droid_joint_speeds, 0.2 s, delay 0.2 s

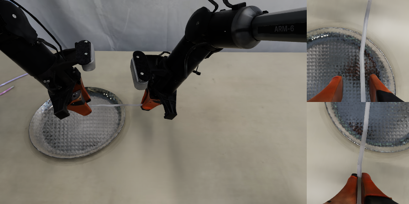R joints 26 115 -83 35 54 -93, 335 11 106, 1 50 -87, 97 20 13, 4. L joints -13 97 -64 -26 54 79, 321 152 120, 12 -36 -92, -97 -24 -3, 27. Camera -18 -4 470, 71 -1 -71, 0 -100 1

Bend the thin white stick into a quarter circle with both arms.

[-0.01, 0.02, -0.03, 0.02, 0.04, -0.03, 1.00, 0.01, 0.00, -0.04, 0.03, 0.05, -0.03, 0.72]
